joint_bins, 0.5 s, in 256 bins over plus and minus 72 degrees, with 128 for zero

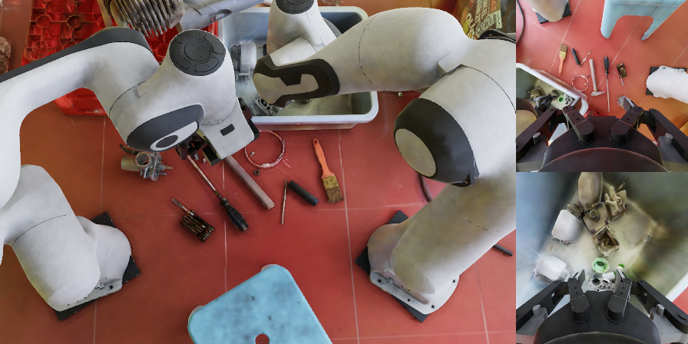R joints -3 8 -9 -141 3 149 43, 401 -80 98, 0 0 -100, -83 -56 0, 63. L joints 1 -40 0 -153 -1 113 45, 176 65 305, 0 -1 -100, -54 84 -1, 85. Camera -138 11 1185, 28 -3 -96, -1 -100 2

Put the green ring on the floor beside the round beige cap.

127 143 130 129 134 141 124 189 128 128 128 128 128 128 128 255
